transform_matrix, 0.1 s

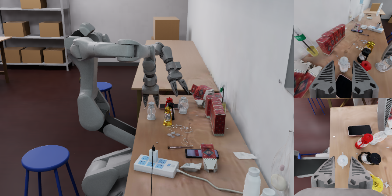R 373 42 95, 1 37 -93, 100 -4 0, 65. L 566 183 128, 37 -62 -69, -86 -50 -1, 74. Camera 520 -1768 804, -9 93 -34, 100 10 0
right matrix: 0.035 0.999 0.013 0.373 0.927 -0.038 0.373 0.042 0.374 -0.001 -0.928 0.095; gripper: 0.065
left matrix: 0.340 -0.865 0.370 0.566 -0.601 -0.502 -0.622 0.183 0.723 -0.011 -0.691 0.128; gripper: 0.074

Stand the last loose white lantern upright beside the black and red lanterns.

right matrix: 0.037 0.999 0.011 0.373 0.927 -0.039 0.374 0.042 0.374 -0.004 -0.927 0.094; gripper: 0.056
left matrix: 0.373 -0.842 0.390 0.538 -0.586 -0.540 -0.604 0.231 0.719 -0.003 -0.694 0.152; gripper: 0.075
